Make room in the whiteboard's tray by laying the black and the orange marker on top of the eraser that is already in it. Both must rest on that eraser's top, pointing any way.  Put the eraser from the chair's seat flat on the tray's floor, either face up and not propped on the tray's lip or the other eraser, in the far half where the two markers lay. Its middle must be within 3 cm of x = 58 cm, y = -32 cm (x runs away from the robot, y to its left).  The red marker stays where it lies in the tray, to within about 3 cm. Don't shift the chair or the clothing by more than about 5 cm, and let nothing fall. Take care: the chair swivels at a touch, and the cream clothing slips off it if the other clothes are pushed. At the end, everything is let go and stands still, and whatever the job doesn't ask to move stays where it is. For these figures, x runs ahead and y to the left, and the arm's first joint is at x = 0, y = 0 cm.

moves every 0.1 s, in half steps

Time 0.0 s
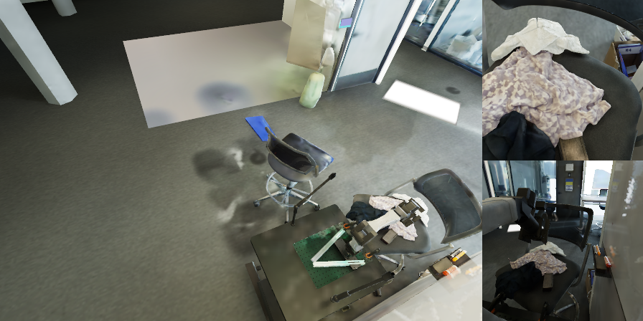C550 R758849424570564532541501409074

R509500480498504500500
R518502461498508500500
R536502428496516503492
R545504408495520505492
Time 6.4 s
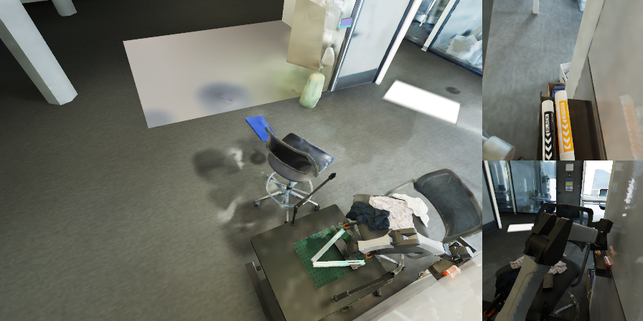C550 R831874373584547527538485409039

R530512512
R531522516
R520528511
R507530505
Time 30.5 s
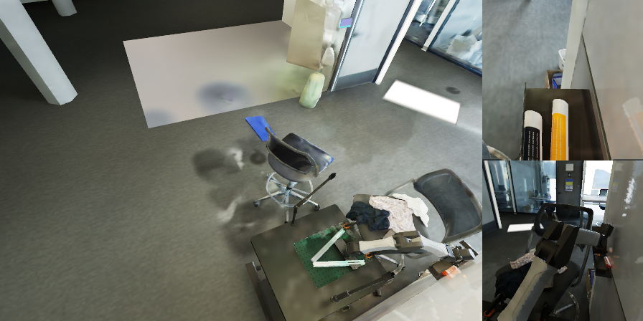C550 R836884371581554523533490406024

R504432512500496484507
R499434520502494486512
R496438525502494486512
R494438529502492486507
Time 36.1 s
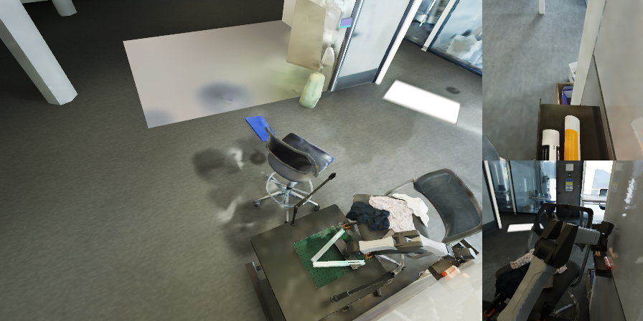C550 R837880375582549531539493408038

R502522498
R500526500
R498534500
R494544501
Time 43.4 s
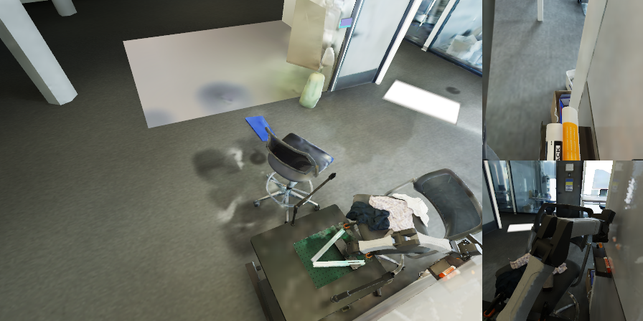C550 R836865375583548530538491408028

R500516498
R500510500
hold
hold
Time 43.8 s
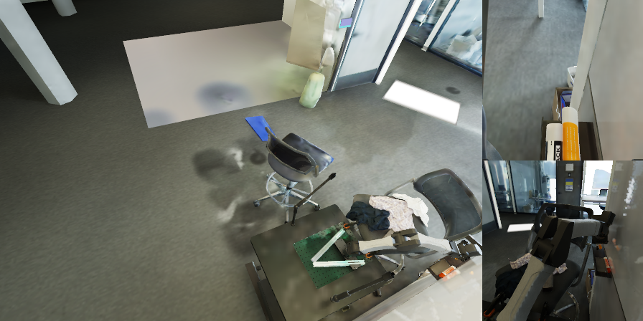C550 R836867375582549530538492408028

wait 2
R487494492
R472488486
R446478476
R429444460499502492500
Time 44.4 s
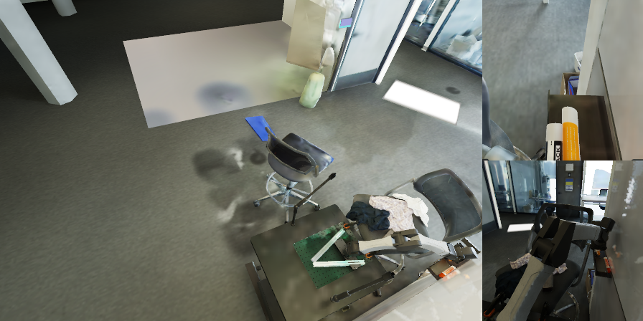C550 R830877374578554531539498408028

R448410463496500484500
R446400462493500481500
R436418465492498485500
R437442473493498491500
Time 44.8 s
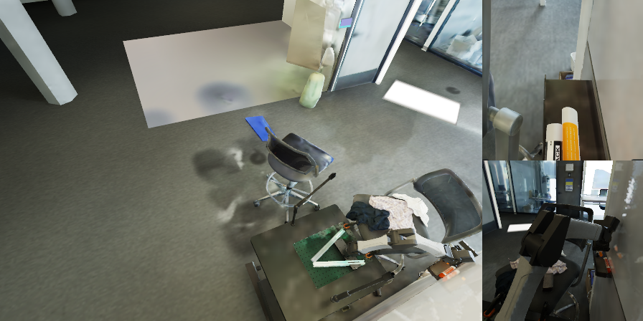C550 R821871368579553530538496407028

R436454465491498493500
R428462462491498493500
R424464463491498493500
R434464463489498494500
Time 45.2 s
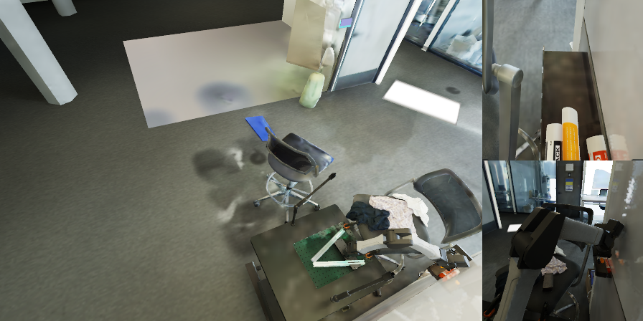C550 R810873363578556529537496407028

R447464469489496492500
R463462483491496491500
R474472486493496491500
R480478487493498491500
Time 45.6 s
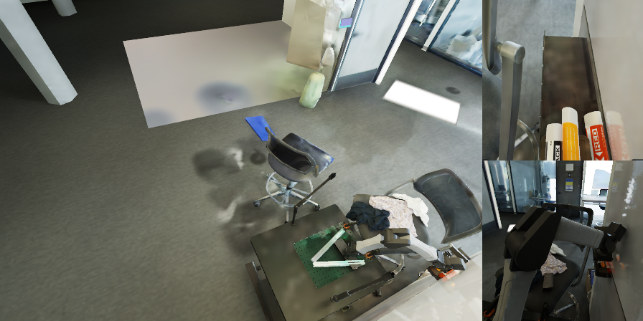C550 R804875360577557529538495408028

R484474488495500491500
R490474487495500491500
R494474489494500489500
R494480489493500491500
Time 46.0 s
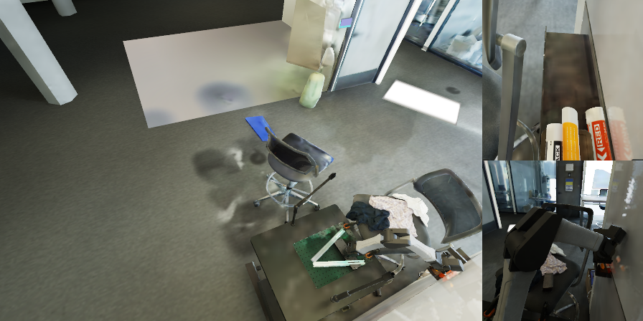C550 R804877360578556530539495408028

R492480487493502493500
R492482487493502493500
R494486487493502495500
R494492487493502495500
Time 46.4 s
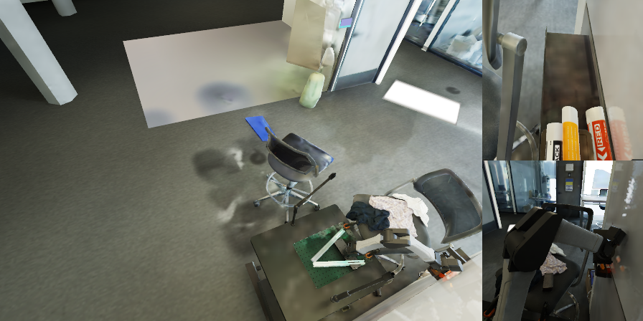C550 R804877360578555530539494408028

R494496487493502495500
R494496487493502497500
R494496487494504499500
R494494487494504499500
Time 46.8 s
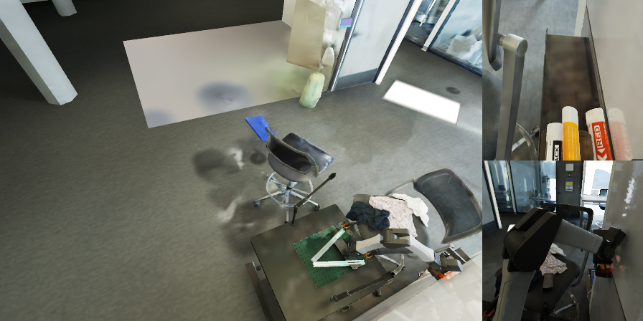C550 R804877360579553530540493408028

R494496487494504499500
R492496487494504499500
R492494487494504499500
R494496487494504501500
R494494489
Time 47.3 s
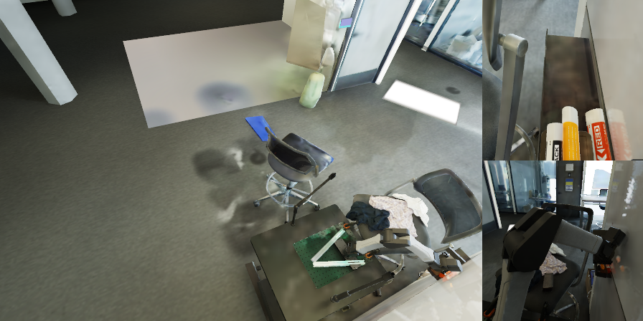C550 R804877360579553530540492409028

R494494489
R495494491
R497494492
R497494494
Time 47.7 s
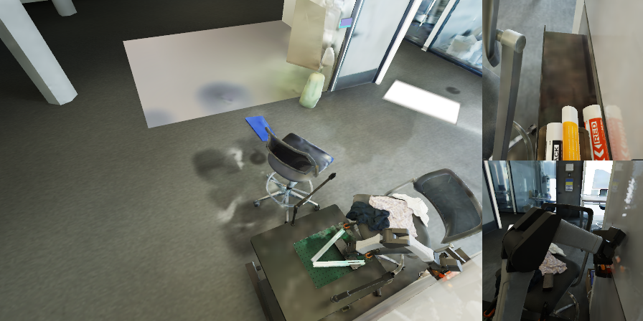C550 R803877359579554529539491408028

R499494496
R502494498
R502494502
R503494504
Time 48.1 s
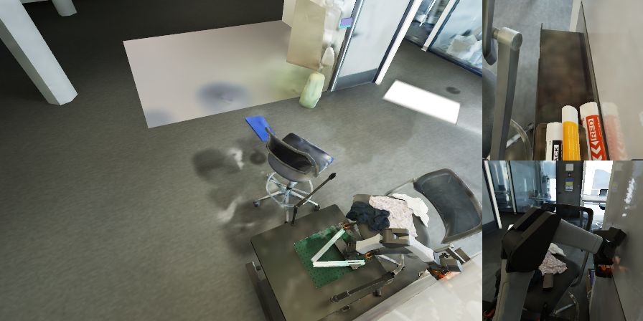C550 R803877359579555527538491408028

R503494504
R503494504
R503494504
R503494504
R502494502
R502496502
R502496502502500498514
R502496502502500498511
R502496502502498498507
R502496502
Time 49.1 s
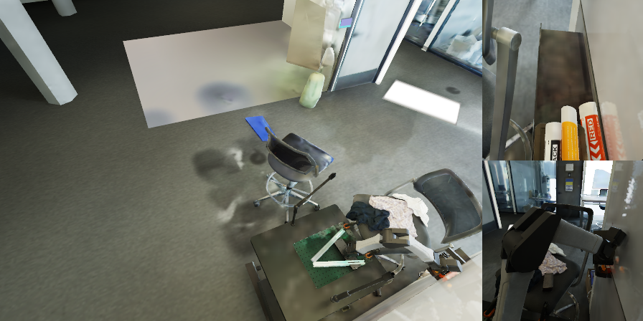C550 R803877358579555527538491408037

R502496502
R503496504
R501498504
R501498504
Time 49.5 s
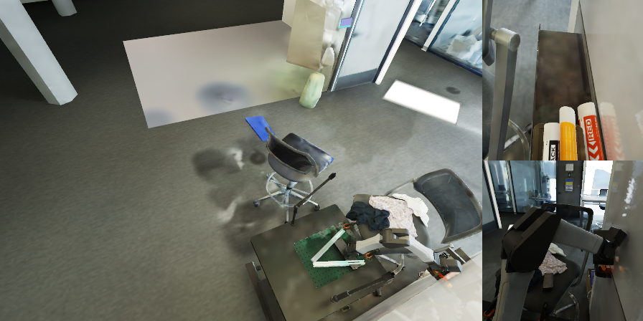C550 R803877358579554527538490408038

R499486506499498496500
R499472504499500494500
R497452505497500490500
R495440505496500486500
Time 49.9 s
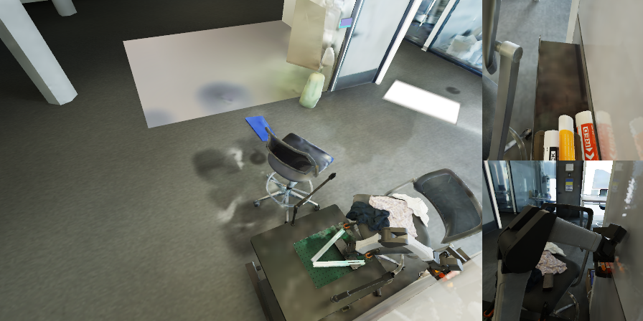C550 R803871358582551526538488408038

R495444505494500489500
R495456505497500490500
R497482505
hold
